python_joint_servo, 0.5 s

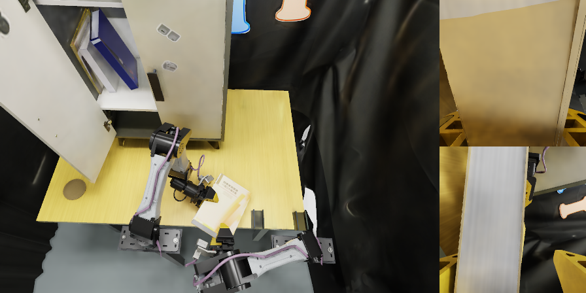R joints 110 158 73 -63 74 73, 62 25 118, 98 12 -15, 18 -23 96, 78. L joints -14 150 52 -15 72 8, 176 55 87, -35 -90 -28, 18 -36 92, 41. Camera -130 30 1160, 47 1 -88, 6 -100 2
right.servo_j([1.929, 2.752, 1.275, -1.091, 1.285, 1.268])
right.gripper.move(0.078)
left.servo_j([-0.243, 2.625, 0.901, -0.267, 1.263, 0.141])
left.gripper.move(0.041)

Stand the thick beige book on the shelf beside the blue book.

right.servo_j([2.135, 2.781, 1.355, -1.307, 1.027, 1.514])
left.servo_j([-0.178, 2.505, 0.870, -0.507, 1.237, 0.288])
left.gripper.move(0.000)
